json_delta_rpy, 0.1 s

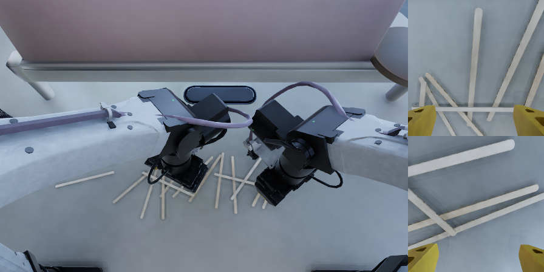R 211 -170 33, 4 -9 -99, 64 -76 10, 66. L 228 68 43, 5 9 -99, -47 -88 -11, 66. Camera 60 2 556, 45 1 -89, 1 -100 -1

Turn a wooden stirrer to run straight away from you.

{"left": {"position": {"x": -0.1, "y": 0.1, "z": -2.5}}}
